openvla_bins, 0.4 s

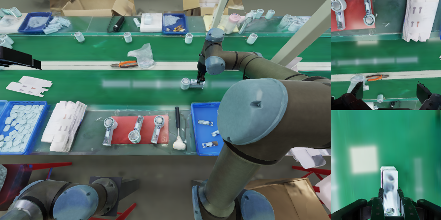R 214 -192 846, -1 43 90, -8 90 -43, 24. L -406 -131 378, 2 -6 100, -100 -6 2, 88. Camera 760, 0 -43 -90

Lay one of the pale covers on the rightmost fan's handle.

128 128 133 128 128 128 0 128 128 128 128 128 128 255
